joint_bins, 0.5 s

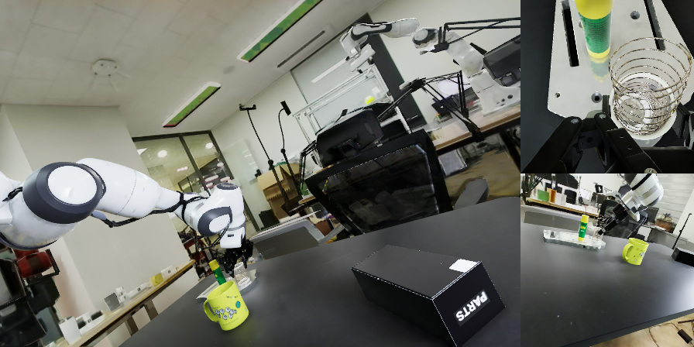R joints 12 67 -1 -57 44 131 88, 794 250 68, 13 55 -82, 97 -24 -1, 55. Camera 175 -500 309, 80 60 4, 55 -70 -45

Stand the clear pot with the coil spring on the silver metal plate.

128 129 126 133 126 124 132 204
